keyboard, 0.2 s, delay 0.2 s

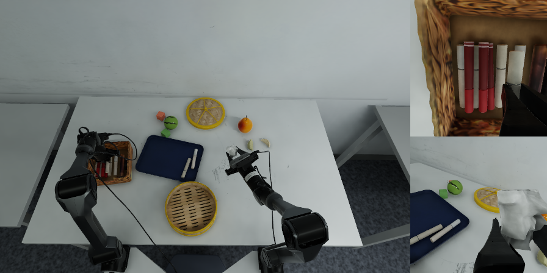R 130 863 478, -42 23 88, 87 -15 46, 43. L -435 977 495, -3 99 11, 99 2 15, 14. Camera 1045, 1 84 54, 100 -2 0

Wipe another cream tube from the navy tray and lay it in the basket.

R> x5 L> f7 x14
